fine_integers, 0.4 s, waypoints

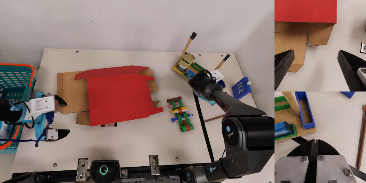R 352 -401 48, 27 -49 -83, -86 -51 2, 0. L 221 200 89, 16 -59 -79, -98 -19 -5, 92. Camera 2 -1 711, 47 -12 -88, -5 -99 10
35152,-40130,4765,23852,-13573,7082,0,22076,19961,8924,20472,-17083,7391,9187

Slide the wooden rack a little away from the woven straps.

35808,-39864,4414,23681,-13789,7240,0,22125,20015,8984,20571,-17013,7412,9222
